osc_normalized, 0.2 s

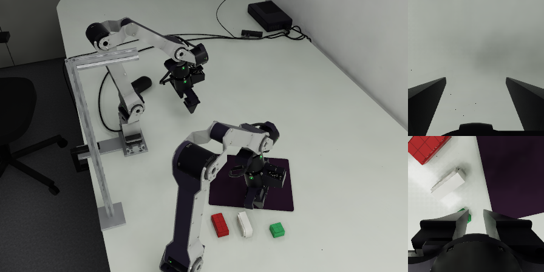R 279 -135 73, 20 -12 -97, 64 77 4, 23. L 214 353 67, 13 10 -99, -13 99 8, 85. Camera -88 -726 955, 24 69 -68, 95 -32 0

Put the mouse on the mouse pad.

[-0.005, -0.062, 0.022, 0.000, 0.000, 0.000, 0.46, -0.075, 0.162, 0.018, -0.013, 0.065, 0.083, -0.97]
